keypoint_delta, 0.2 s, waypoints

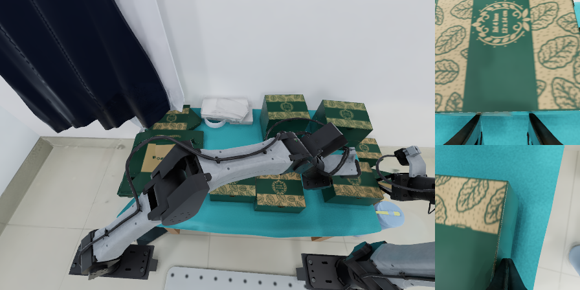R 454 558 228, -32 81 49, 95 29 13, 0. L 298 548 240, 65 76 3, -6 9 -99, 35. Camera 623, -2 83 55, 100 3 0

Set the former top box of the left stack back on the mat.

R493515500486493497485495498 L498520497494505494495506503
